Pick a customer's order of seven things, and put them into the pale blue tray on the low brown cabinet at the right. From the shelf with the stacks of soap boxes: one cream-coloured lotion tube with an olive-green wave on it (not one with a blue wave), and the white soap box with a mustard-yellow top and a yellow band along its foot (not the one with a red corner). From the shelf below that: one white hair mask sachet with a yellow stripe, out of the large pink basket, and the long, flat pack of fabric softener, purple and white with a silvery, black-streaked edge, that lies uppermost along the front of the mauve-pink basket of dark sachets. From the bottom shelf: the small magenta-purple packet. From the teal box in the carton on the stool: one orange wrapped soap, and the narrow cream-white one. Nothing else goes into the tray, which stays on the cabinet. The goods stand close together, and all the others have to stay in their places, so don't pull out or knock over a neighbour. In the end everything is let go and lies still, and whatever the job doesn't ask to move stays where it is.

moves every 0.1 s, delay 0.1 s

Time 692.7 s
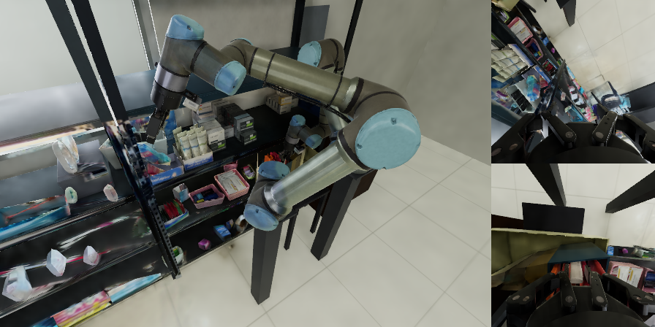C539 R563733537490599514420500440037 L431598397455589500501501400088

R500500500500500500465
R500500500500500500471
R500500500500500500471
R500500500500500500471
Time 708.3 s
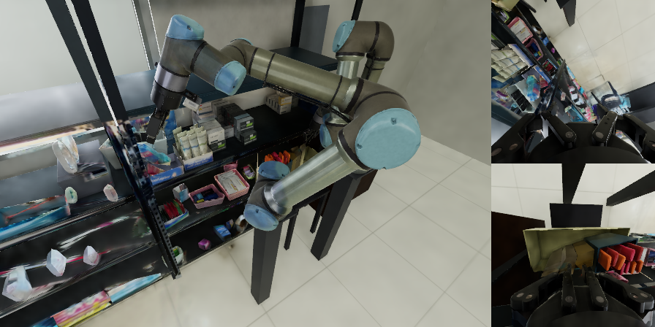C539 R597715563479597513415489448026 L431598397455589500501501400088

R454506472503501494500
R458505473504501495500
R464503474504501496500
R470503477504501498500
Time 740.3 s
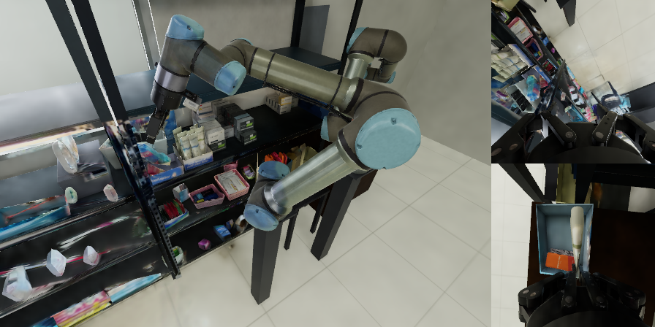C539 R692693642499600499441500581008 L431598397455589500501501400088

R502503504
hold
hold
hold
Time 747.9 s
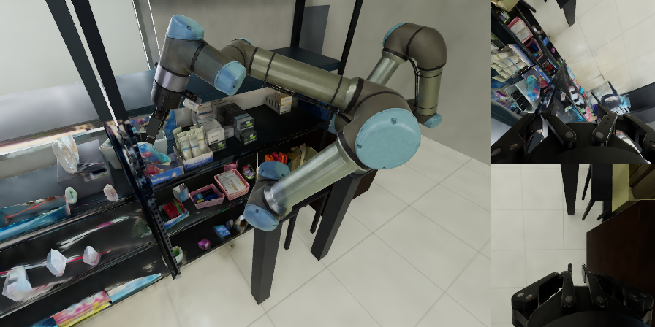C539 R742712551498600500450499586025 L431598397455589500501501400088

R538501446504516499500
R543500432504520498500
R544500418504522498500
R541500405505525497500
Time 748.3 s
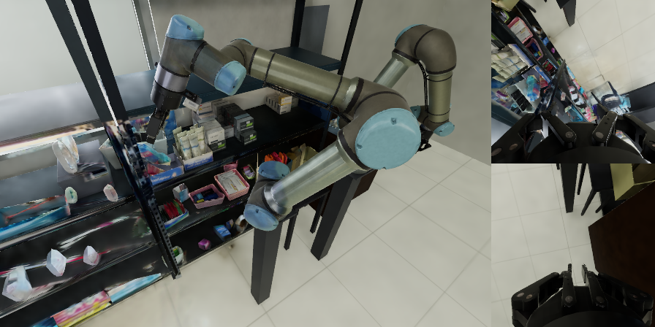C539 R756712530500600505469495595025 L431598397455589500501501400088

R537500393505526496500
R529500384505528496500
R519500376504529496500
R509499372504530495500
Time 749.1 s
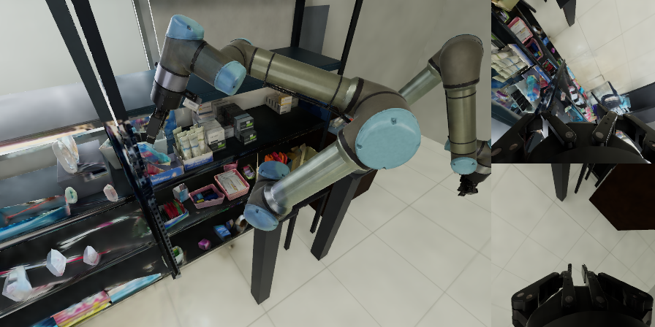C539 R767712445518598510536485592025 L431598397455589500501501400088

R461498396501524495500
R457498408500522495500
R459498423500519496500
R462499439500515496500
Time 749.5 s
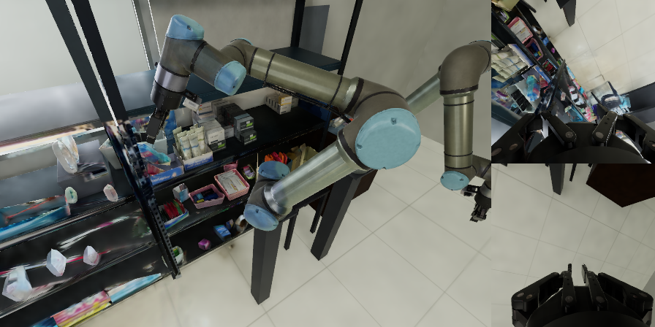C539 R753711408526596504560480577025 L431598397455589500501501400088

R470499456500511498500
R481500473500506498500
R492500489
R499500497
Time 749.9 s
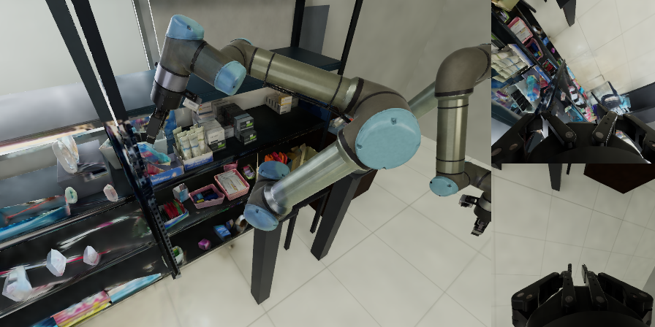C539 R743711393529596501569478569025 L431598397455589500501501400088

hold
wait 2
L496507505
L486526522500503497500
L475555547499507494500
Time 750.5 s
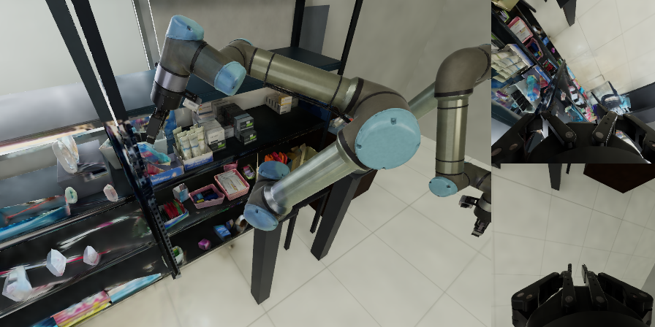C539 R743711393530595501569478569025 L430599398455589500500501400088

L471585572498510490500
L478610590497513488500
L496630600495515486500
L504588565497510491500
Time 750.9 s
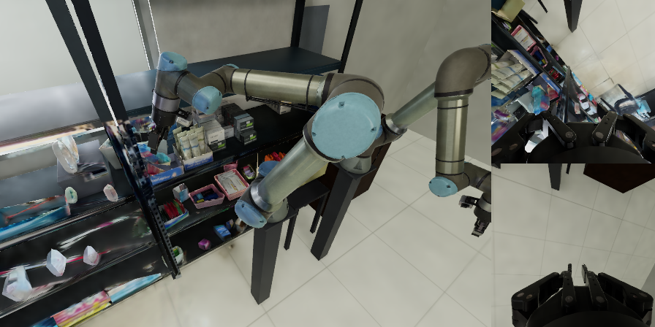C539 R743711393530595501569478569025 L422630424467594503487499401088

L522594562495510491500
L539604559493512491500
L538594552493512491500
L548586536493511493500
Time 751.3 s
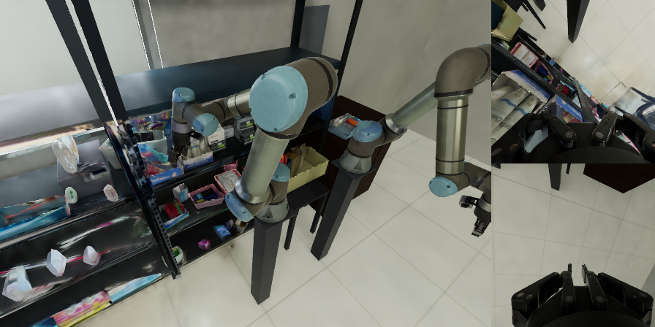C539 R743711393530595501569478569025 L431668448479598500472494404088

L560586524491511493500
L583610518487516491500
L574585498488514494500
L561564485490512496500
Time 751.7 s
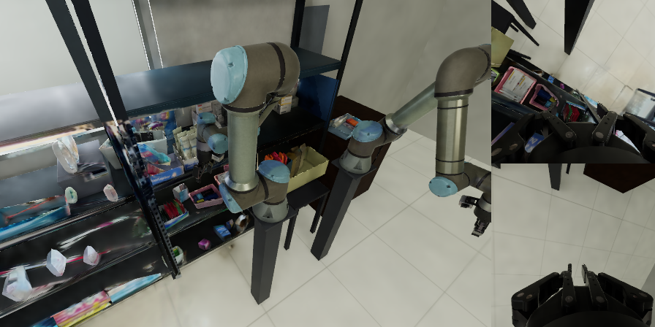C539 R743711393530595501569478569025 L453700457488599491456487411088

L545543482491509498500
L526524485494506499500
L511510493497503500500
L503502498
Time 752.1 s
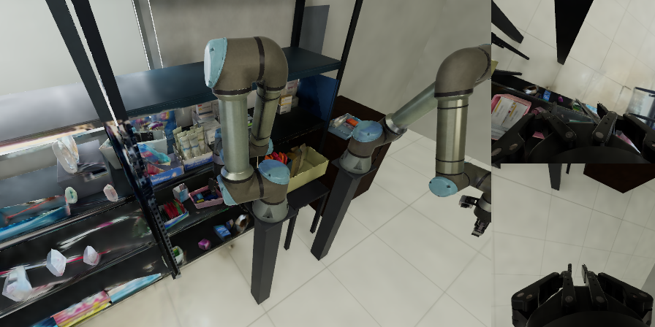C539 R743711393530595501569478569025 L468715452489598483447480418088

hold
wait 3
L500502504
L501506515501501502500
L504512531501503505500
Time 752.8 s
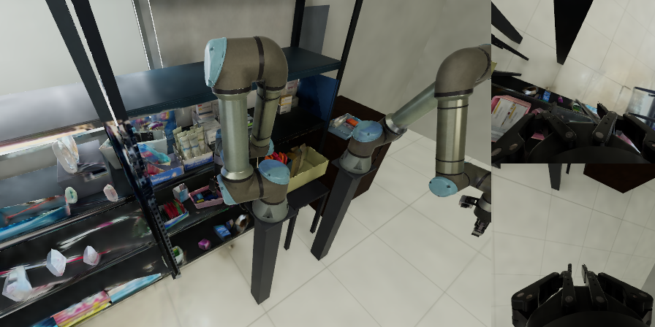C539 R743711393530595501569478569025 L469716452489598483446479418088

L510519546502506508500
L517526558502507510500
L526532565504508511500
L536537569506509512500
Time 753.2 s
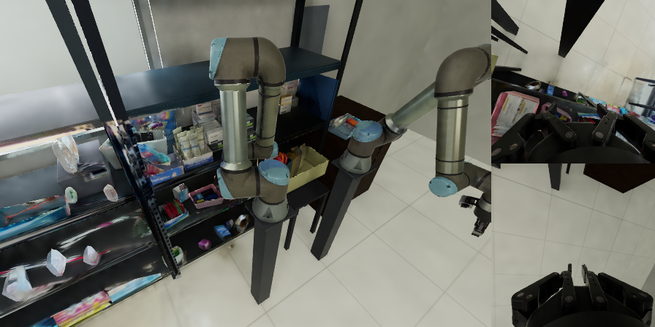C539 R743711393530595501569478569025 L473723469478597486443476421088

L546541566508510512500
L554544560510510511500
L557544550511510510500
L557543540512510508500
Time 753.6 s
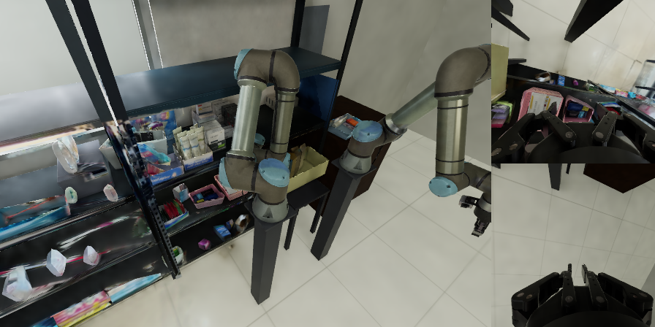C539 R743711393530595501569478569025 L489738492463593500437475426088

L553538530511509506500
L546533520510507504500
L536524513508505503500
L522516506505503502500
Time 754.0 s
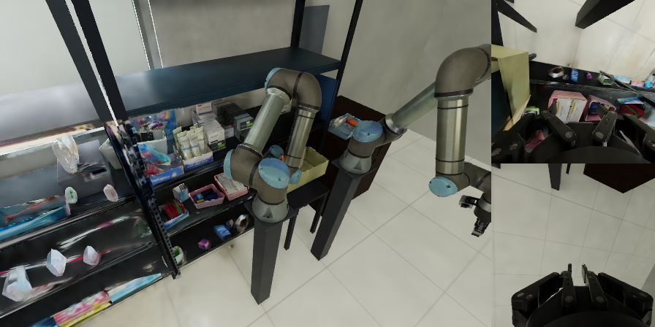C539 R743711393530595501569478569025 L507751503457589516432480430088

L510507503
L502502501
hold
hold
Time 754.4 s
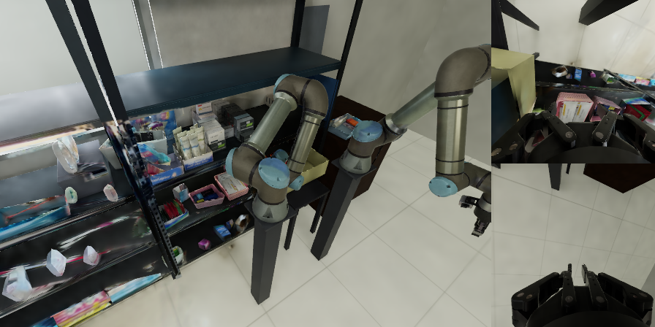C539 R743711393530595501569478569025 L511754504456588520431481431088

hold
L500501502501501499500
L499504507502503498500
L497509513504505498500
L495513519506506498500
L491514522508507498500
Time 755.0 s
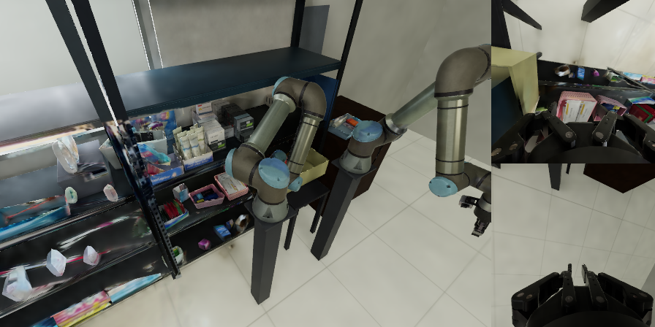C539 R743711393530595501569478569025 L511756507459588525427485433088

L487514522509508498500
L483513521510509499500
L480511518510509500500
L478509514511509501500
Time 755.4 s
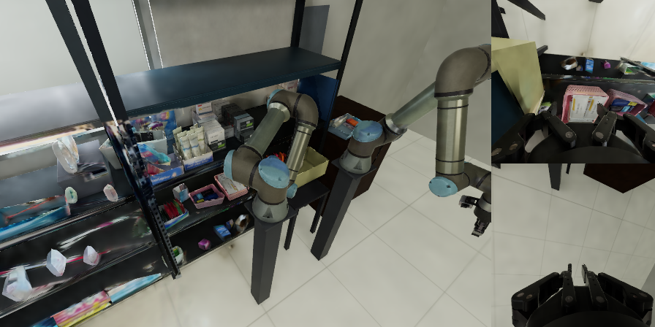C539 R743711393530595501569478569025 L506760515464585539421494440088

L477506509510507502500
L479504504509506502500
L482502501507504502500
L488502500504503502500
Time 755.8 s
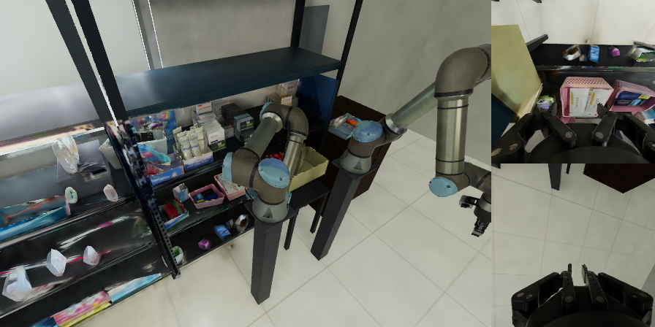C539 R743711393530595501569478569025 L499762519467579552416500446088

L495501500
hold
hold
hold
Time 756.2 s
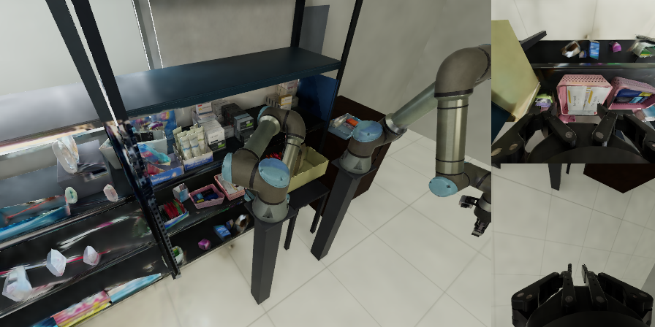C539 R743711393530595501569478569025 L496762519466577555415500448088

hold
L498505502500500500479
L496509504500500500479
L495513507500500500480
L496513507500500499495
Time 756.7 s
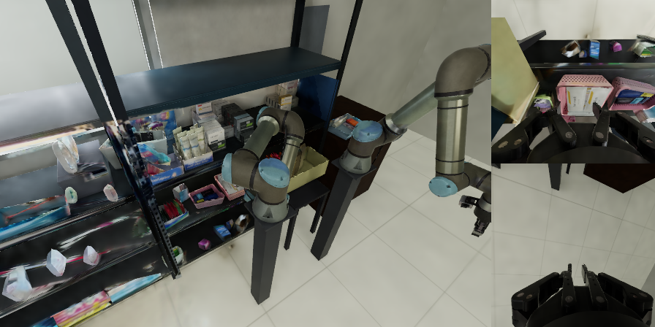C539 R743711393530595501569478569025 L496764520466577555415500448069

L496513507
L495513507
L495513507
L495514507
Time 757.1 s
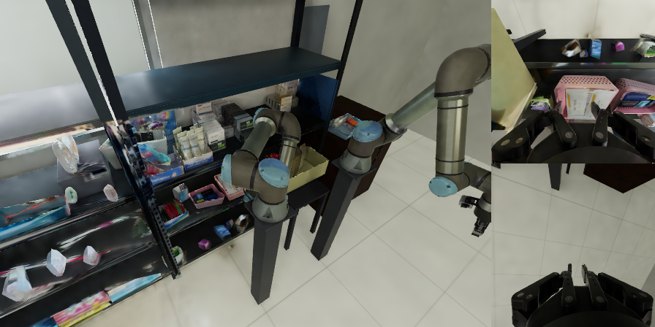C539 R743711393530595501569478569025 L494769522467577555415500448067

L496513506
L497512506
L497510505
L498509504
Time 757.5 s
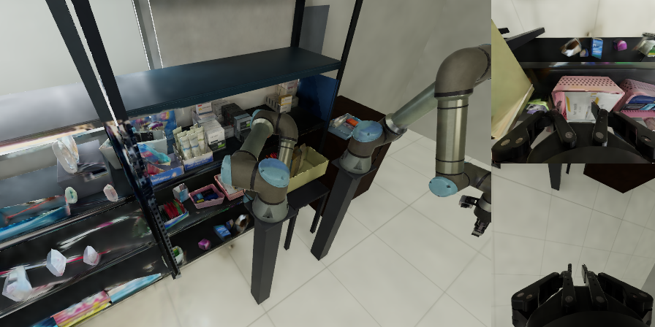C539 R743711393530595501569478569025 L493773525467577555415500448067

L498508503
L498507503
L498504502
L499502501
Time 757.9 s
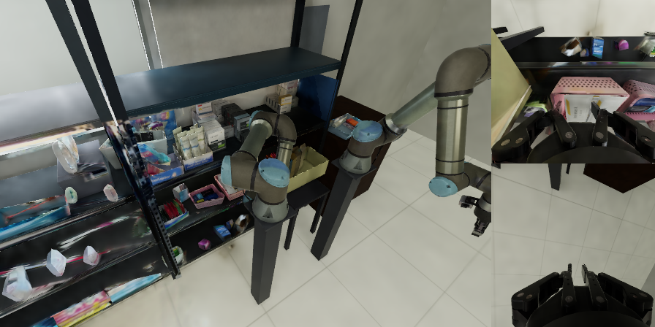C539 R743711393530595501569478569025 L492775526467577555415500448067

L500501500500501500460
L500500500500501500460
L500500500500501500460
L500500500500500500460
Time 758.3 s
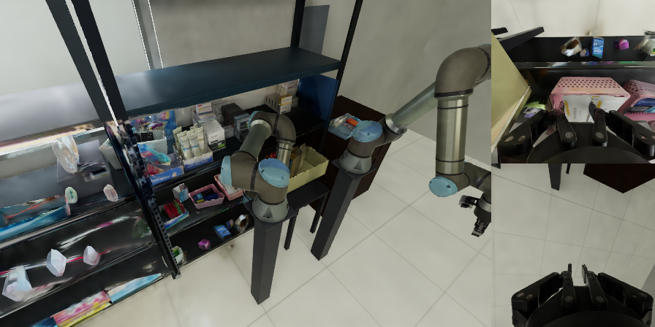C539 R743711393530595501569478569025 L492776526467577555414500449056

L500500500500500500460
L500500500500500500460
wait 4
L501494499
L501489499
L501485498
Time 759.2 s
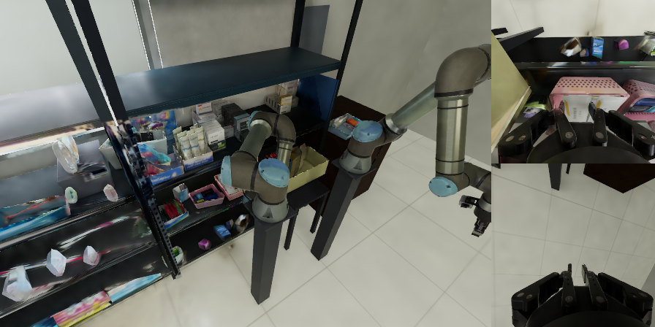C539 R743711393530595501569478569025 L492775526467577555414500449056

L501485499
L502485497
L503485496
L504487494
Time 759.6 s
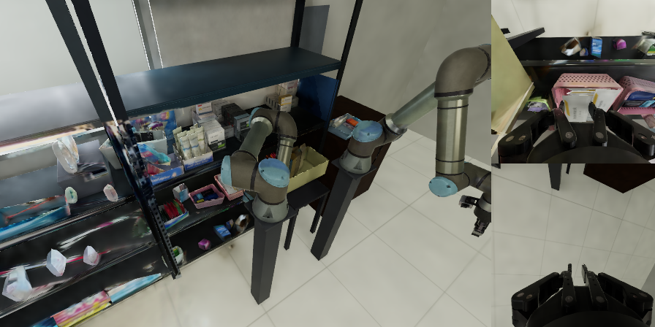C539 R743711393530595501569478569025 L492770525467577555414500449056

L504488493
L505488493
L505488493
L505487493
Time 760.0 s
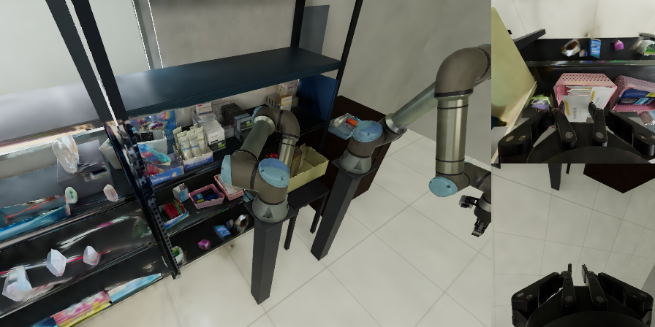C539 R743711393530595501569478569025 L494766522467577555414500449056

L504488492
L503492495
L502496498
hold
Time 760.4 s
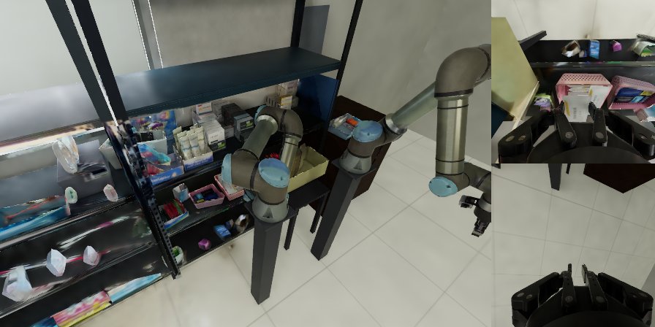C539 R743711393530595501569478569025 L495762520467577555414500449055

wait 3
L501500501
L506500500498501500490
L513500500494503501490
L521499498491505501490
L526499495488507501490
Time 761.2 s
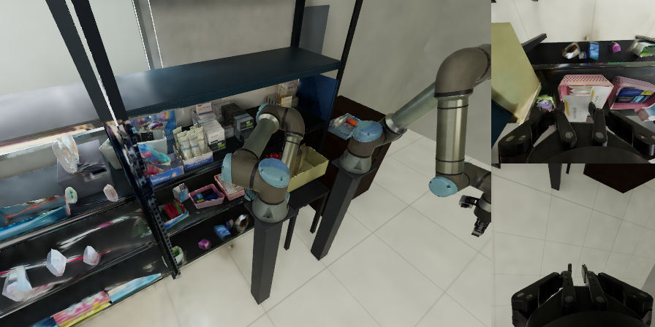C539 R743711393530595501569478569025 L498762520468579552413498450055

L530498490486508501490
L532496485484509502490
L533493480483509503490
L532491473481510503490
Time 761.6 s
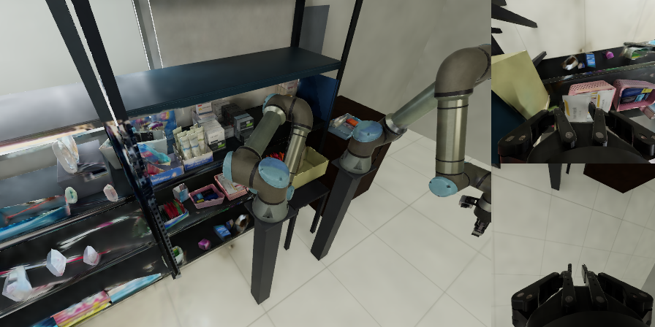C539 R743711393530595501569478569025 L509761516471587540409488461055

L530488467480510504490
L525486460479510505490
L520483456480509506490
L514480452480508506490
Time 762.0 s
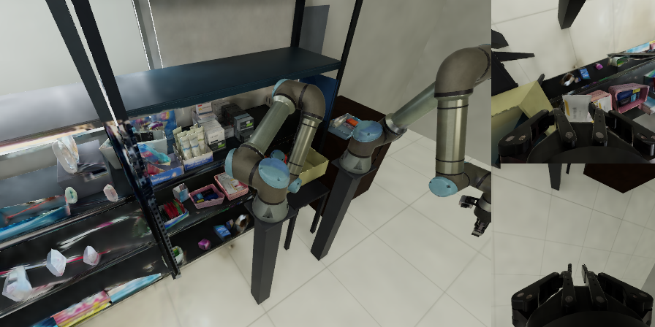C539 R743711393530595501569478569025 L519757503470593521406475477055

L509478450481508507490
L503476449481508507490
L498476450482507508490
L494476453484506508490
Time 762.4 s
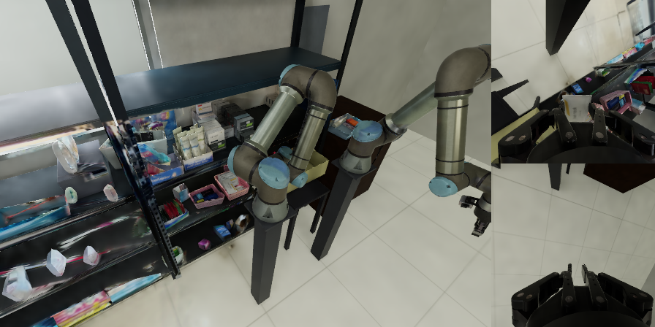C539 R743711393530595501569478569025 L522749485463593502407463494055

L491477458486505508490
L490479463489504506490
L490482470491503505490
L492487477493502504490
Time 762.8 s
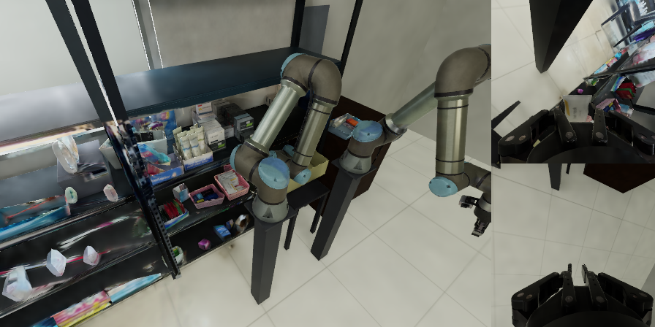C539 R743711393530595501569478569025 L519740470454588489411455507055

L495492487495501503490
L498497494
hold
hold
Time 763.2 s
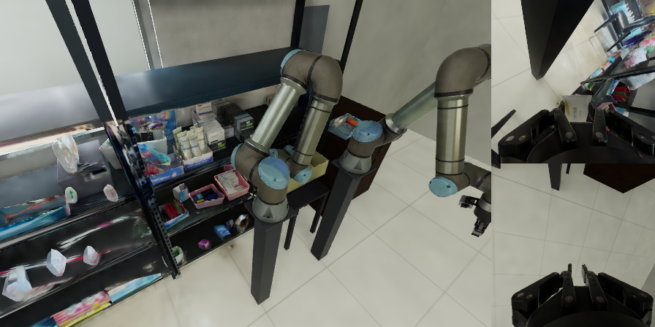C539 R743711393530595501569478569025 L517738466451586485413452510055

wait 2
L508501506501502499490
L532504523502505494490
L569504549504510488490
L605497572505514481490
